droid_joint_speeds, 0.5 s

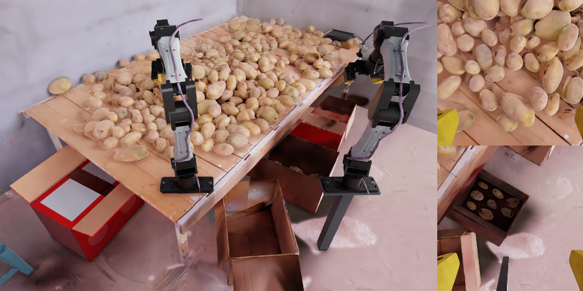R joints -14 77 97 -84 -5 -12, 269 -360 750, 44 -2 -90, -1 -100 2, 94. L joints 14 76 96 -82 6 11, 275 361 757, 48 1 -88, 3 -100 0, 94. Camera -747 198 1325, 75 -1 -66, -1 -100 0

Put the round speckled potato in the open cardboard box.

[0.00, 0.00, 0.00, 0.00, 0.00, 0.00, 0.00, -0.09, -0.05, -0.37, 0.10, 0.01, 0.48, 0.10]
